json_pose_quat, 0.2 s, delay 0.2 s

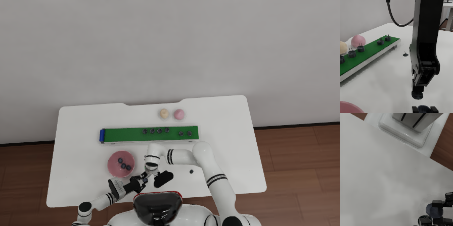R 248 66 84, -6 15 -99, -48 86 16, 1. L 223 96 60, 40 -74 -53, -88 -48 0, 24. Camera 65 -43 1296, 40 -2 -92, -8 -100 -1
{"right": {"position": [0.248, 0.066, 0.084], "rotation": [0.008, 0.249, -0.965, -0.080], "gripper": 0.001}, "left": {"position": [0.223, 0.096, 0.060], "rotation": [0.249, 0.753, -0.446, 0.416], "gripper": 0.024}}

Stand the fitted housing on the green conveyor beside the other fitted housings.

{"right": {"position": [0.243, 0.071, 0.083], "rotation": [0.008, 0.224, -0.971, -0.080], "gripper": 0.000}, "left": {"position": [0.223, 0.097, 0.059], "rotation": [0.248, 0.753, -0.446, 0.416], "gripper": 0.017}}
